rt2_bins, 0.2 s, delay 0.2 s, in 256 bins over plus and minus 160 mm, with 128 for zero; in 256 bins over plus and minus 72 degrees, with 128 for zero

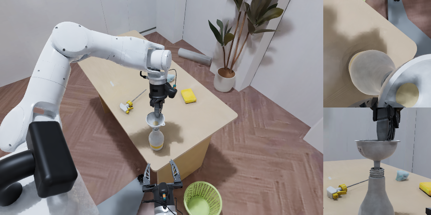R 321 39 173, 43 90 4, 90 -43 0, 84. L 428 238 214, -18 -30 -94, -75 -58 32, 5. Camera 143 -251 922, 34 55 -76, 85 -53 0

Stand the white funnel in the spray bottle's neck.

0 128 128 128 128 128 128 0 128 128 123 128 128 128 255
